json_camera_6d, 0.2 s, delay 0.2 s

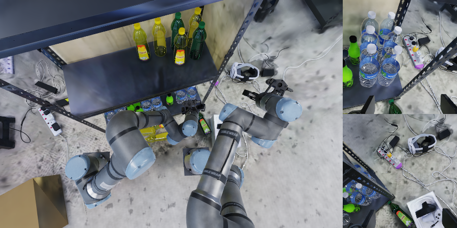R 413 -88 890, 6 -24 97, 92 40 4, 87. L 151 -65 1169, 19 -46 87, 95 -13 -28, 87. Camera 1677, 0 -26 -97
{"right": {"position": [0.413, -0.088, 0.890], "rotation": [0.396, -0.885, -0.247, 0.916, 0.398, 0.042], "gripper": 0.087}, "left": {"position": [0.151, -0.065, 1.169], "rotation": [-0.241, -0.877, -0.417, 0.952, -0.130, -0.276], "gripper": 0.087}}

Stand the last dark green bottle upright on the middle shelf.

{"right": {"position": [0.413, -0.088, 0.890], "rotation": [0.395, -0.884, -0.248, 0.917, 0.398, 0.042], "gripper": 0.087}, "left": {"position": [0.186, -0.013, 1.321], "rotation": [-0.311, -0.943, -0.118, 0.901, -0.254, -0.350], "gripper": 0.088}}
